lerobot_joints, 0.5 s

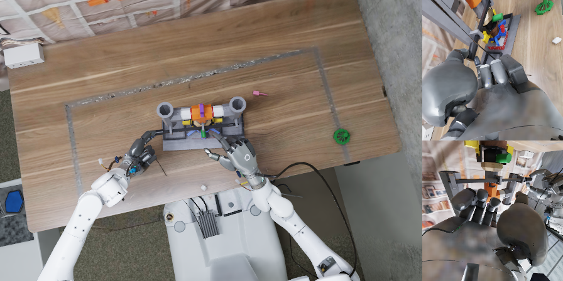R joints -71 -24 -24 -104 -61 10 -43, 478 -19 211, 71 65 -26, -58 35 -73, 61, tips -58 -124 241, -56 -200 240, -11 -127 172, 11 -127 167, 23 -134 139. L joints 30 69 36 -116 -139 24 53, 550 164 181, 47 -88 -9, -11 4 -99, 15, tips -67 152 217, -69 178 220, -32 148 127, -13 151 125, 2 166 111. Camera 290 20 1384, 16 -3 -99, -21 -98 0
{"right_j1.pos": -70.9, "right_j2.pos": -24.1, "right_j3.pos": -23.8, "right_j4.pos": -104.3, "right_j5.pos": -60.9, "right_j6.pos": 9.8, "right_j7.pos": -42.9, "right_grip.pos": 63, "right_thumb_x.pos": -57.7, "right_thumb_y.pos": -124.2, "right_thumb_z.pos": 240.9, "right_index_x.pos": -55.9, "right_index_y.pos": -199.5, "right_index_z.pos": 240.4, "right_middle_x.pos": -10.8, "right_middle_y.pos": -127.2, "right_middle_z.pos": 172.5, "right_ring_x.pos": 10.7, "right_ring_y.pos": -126.6, "right_ring_z.pos": 166.7, "right_little_x.pos": 22.8, "right_little_y.pos": -133.9, "right_little_z.pos": 139.4, "left_j1.pos": 30.4, "left_j2.pos": 69.3, "left_j3.pos": 35.9, "left_j4.pos": -115.9, "left_j5.pos": -138.6, "left_j6.pos": 23.7, "left_j7.pos": 52.7, "left_grip.pos": 16, "left_thumb_x.pos": -67.5, "left_thumb_y.pos": 151.8, "left_thumb_z.pos": 217.5, "left_index_x.pos": -68.8, "left_index_y.pos": 177.9, "left_index_z.pos": 219.8, "left_middle_x.pos": -32.0, "left_middle_y.pos": 147.9, "left_middle_z.pos": 127.4, "left_ring_x.pos": -13.1, "left_ring_y.pos": 150.7, "left_ring_z.pos": 125.4, "left_little_x.pos": 1.9, "left_little_y.pos": 165.8, "left_little_z.pos": 111.3}

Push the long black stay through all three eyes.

{"right_j1.pos": -70.9, "right_j2.pos": -24.1, "right_j3.pos": -23.8, "right_j4.pos": -104.3, "right_j5.pos": -60.9, "right_j6.pos": 9.8, "right_j7.pos": -42.9, "right_grip.pos": 63, "right_thumb_x.pos": -58.0, "right_thumb_y.pos": -123.9, "right_thumb_z.pos": 240.9, "right_index_x.pos": -56.2, "right_index_y.pos": -200.2, "right_index_z.pos": 240.4, "right_middle_x.pos": -10.8, "right_middle_y.pos": -127.2, "right_middle_z.pos": 172.5, "right_ring_x.pos": 10.7, "right_ring_y.pos": -126.6, "right_ring_z.pos": 166.7, "right_little_x.pos": 22.8, "right_little_y.pos": -133.9, "right_little_z.pos": 139.4, "left_j1.pos": 29.4, "left_j2.pos": 68.8, "left_j3.pos": 37.6, "left_j4.pos": -116.8, "left_j5.pos": -138.7, "left_j6.pos": 22.2, "left_j7.pos": 53.1, "left_grip.pos": 0, "left_thumb_x.pos": -67.6, "left_thumb_y.pos": 151.6, "left_thumb_z.pos": 217.6, "left_index_x.pos": -68.7, "left_index_y.pos": 177.6, "left_index_z.pos": 219.7, "left_middle_x.pos": -32.0, "left_middle_y.pos": 147.9, "left_middle_z.pos": 127.4, "left_ring_x.pos": -13.1, "left_ring_y.pos": 150.7, "left_ring_z.pos": 125.3, "left_little_x.pos": 1.9, "left_little_y.pos": 165.8, "left_little_z.pos": 111.3}
